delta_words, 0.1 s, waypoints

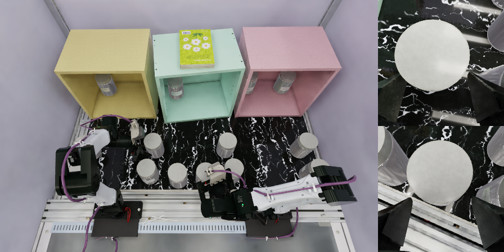R 77 883 242, -35 51 79, 91 0 40, 86. L -188 898 405, 89 42 15, 18 -3 -98, 87. Camera 974, -1 87 49, 100 1 0

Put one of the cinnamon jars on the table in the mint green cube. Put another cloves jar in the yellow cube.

R left 13 down 19 away 12 tipnear 1 ccw 1 tipright 1 open 1 L right 9 down 3 away 12 tipaway 1 open 1
